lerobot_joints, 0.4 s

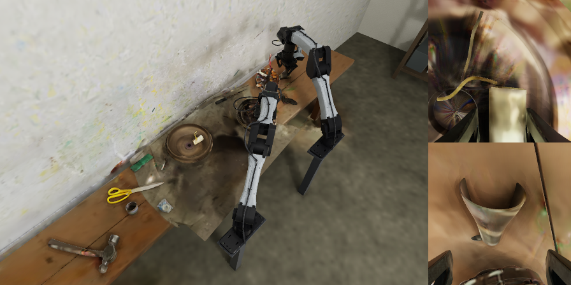R joints -26 141 134 -80 2 82, 435 -527 68, 3 -5 -100, -95 31 -4, 75. L joints -60 149 139 -59 -2 -5, 302 -189 33, 21 -27 -94, -80 -59 -1, 39. Camera -227 701 1182, 42 -42 -80, -71 -70 0
{"right_j1.pos": -26.1, "right_j2.pos": 140.5, "right_j3.pos": 133.6, "right_j4.pos": -80.2, "right_j5.pos": 2.0, "right_j6.pos": 82.4, "right_grip.pos": 76, "left_j1.pos": -59.7, "left_j2.pos": 149.2, "left_j3.pos": 138.8, "left_j4.pos": -59.3, "left_j5.pos": -2.4, "left_j6.pos": -5.4, "left_grip.pos": 39}

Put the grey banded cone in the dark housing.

{"right_j1.pos": -26.6, "right_j2.pos": 147.2, "right_j3.pos": 135.1, "right_j4.pos": -77.7, "right_j5.pos": 3.7, "right_j6.pos": 82.7, "right_grip.pos": 77, "left_j1.pos": -57.6, "left_j2.pos": 137.2, "left_j3.pos": 131.3, "left_j4.pos": -57.4, "left_j5.pos": -0.5, "left_j6.pos": -0.2, "left_grip.pos": 39}
